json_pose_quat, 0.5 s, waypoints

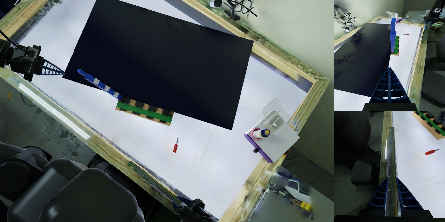R 150 -229 52, -1 67 -74, 100 0 -1, 23. L 271 396 186, 41 -75 -53, -88 -48 1, 0. Camera 249 -66 927, 18 9 -98, 60 -80 4
{"right": {"position": [0.150, -0.229, 0.052], "rotation": [0.258, -0.661, -0.659, -0.249], "gripper": 0.023}, "left": {"position": [0.271, 0.396, 0.186], "rotation": [0.249, 0.753, -0.444, 0.416], "gripper": 0.000}}

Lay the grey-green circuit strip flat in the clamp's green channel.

{"right": {"position": [0.239, -0.143, 0.067], "rotation": [0.257, -0.654, -0.664, -0.254], "gripper": 0.000}, "left": {"position": [0.271, 0.397, 0.186], "rotation": [0.249, 0.754, -0.443, 0.417]}}
